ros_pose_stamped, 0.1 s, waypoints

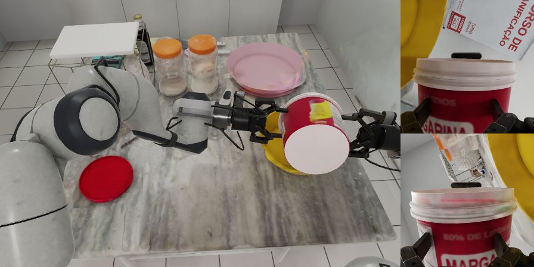R 528 -366 213, 20 98 -2, -40 6 -91, 88. L 562 -219 209, -14 -99 -1, 40 -7 91, 84. Camera -7 7 861, 63 5 -78, 3 -100 -4
right_pose: {position: {x: 0.5279, y: -0.3663, z: 0.2127}, orientation: {x: -0.680, y: 0.217, z: 0.075, w: 0.697}}
right_gripper: {position: 0.0878}
left_pose: {position: {x: 0.5620, y: -0.2191, z: 0.2085}, orientation: {x: 0.705, y: 0.099, z: -0.195, w: 0.675}}
left_gripper: {position: 0.0839}

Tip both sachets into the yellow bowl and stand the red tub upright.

right_pose: {position: {x: 0.5321, y: -0.3506, z: 0.2207}, orientation: {x: -0.602, y: 0.370, z: 0.266, w: 0.656}}
left_pose: {position: {x: 0.5513, y: -0.2417, z: 0.2176}, orientation: {x: 0.655, y: 0.270, z: -0.368, w: 0.602}}
left_gripper: {position: 0.0828}
